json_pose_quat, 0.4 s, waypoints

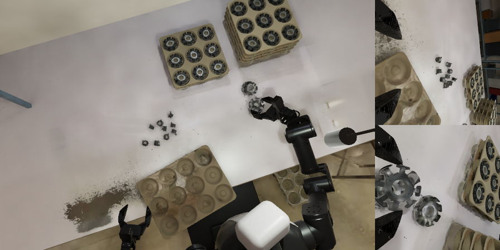R 585 -326 72, 63 33 -70, 47 -88 0, 86. L 272 439 181, 76 -31 -57, -37 -93 1, 92. Camera 334 166 1464, 18 -6 -98, -31 -95 0
{"right": {"position": [0.585, -0.326, 0.072], "rotation": [0.093, -0.895, -0.222, -0.376], "gripper": 0.086}, "left": {"position": [0.272, 0.439, 0.181], "rotation": [0.092, 0.871, -0.167, 0.453], "gripper": 0.092}}

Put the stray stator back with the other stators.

{"right": {"position": [0.582, -0.331, 0.045], "rotation": [0.093, -0.896, -0.221, -0.373], "gripper": 0.045}}
